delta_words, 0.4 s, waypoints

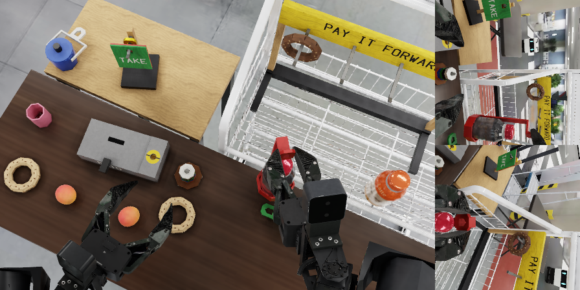R 115 752 214, -12 49 86, 99 0 14, 26. L -113 842 167, 51 25 82, 85 1 -53, 74. Camera 985, 0 96 29, 100 0 0

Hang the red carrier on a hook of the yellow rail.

R right 89 up 8 away 104 tipnear 1 cw 26 close 14 L right 0 tipaway 0 open 1
